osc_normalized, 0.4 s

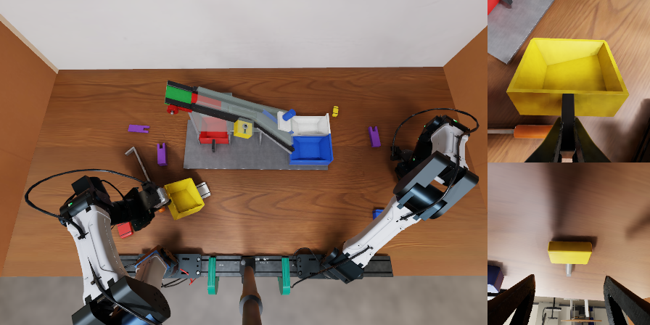R 257 -544 46, -48 -13 -87, 24 -97 1, 58. L 173 260 142, 29 -51 -81, -88 -48 0, 10. Camera 49 9 891, 32 1 -95, 0 -100 -1

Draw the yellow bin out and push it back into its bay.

[0.000, 0.000, 0.000, 0.000, 0.000, 0.000, -0.24, 0.014, -0.058, -0.007, -0.027, -0.031, 0.065, 1.00]
